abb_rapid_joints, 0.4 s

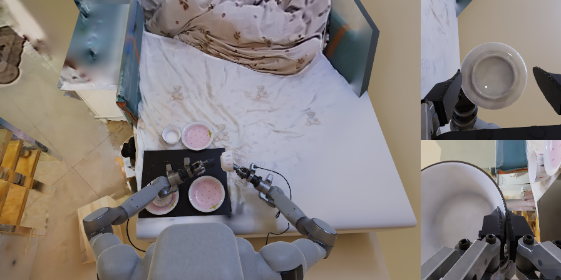R joints -44 45 -32 59 121 -28 -59, 484 -152 163, 57 82 9, 0 11 -99, 7. L joints 30 -57 47 -67 -124 22 45, 478 -68 209, 35 -93 11, -1 11 99, 73. Camera 60 -20 1367, 43 -3 -90, -4 -100 1
T_ROB_R: MoveAbsJ [-44.3,45.2,-31.8,58.8,121.0,-27.8,-59.2], vmax, fine, tool0;
T_ROB_R: g_MoveTo 6.9;
T_ROB_L: MoveAbsJ [29.9,-57.5,46.7,-67.1,-124.3,22.3,44.6], vmax, fine, tool0;
T_ROB_L: g_MoveTo 73.1;

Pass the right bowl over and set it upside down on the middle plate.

T_ROB_R: MoveAbsJ [-44.3,45.2,-31.8,58.8,121.0,-27.8,-59.3], vmax, fine, tool0;
T_ROB_R: g_MoveTo 0.0;
T_ROB_L: MoveAbsJ [29.8,-58.5,47.0,-67.9,-124.2,21.3,42.9], vmax, fine, tool0;
T_ROB_L: g_MoveTo 73.6;
